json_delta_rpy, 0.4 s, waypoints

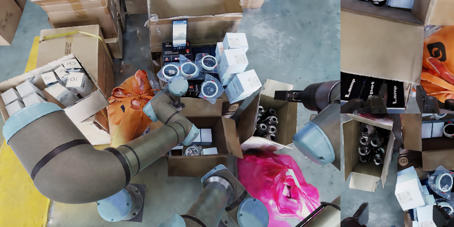R 375 -323 726, 48 -3 -87, 1 100 -3, 88. L 522 83 403, 36 11 -93, -30 96 0, 43. Camera 49 55 1268, 40 3 -92, 8 -100 1

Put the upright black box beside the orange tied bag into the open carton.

{"left": {"position": {"x": 2.4, "y": -4.1, "z": 0.9}, "grip": 0.49}}
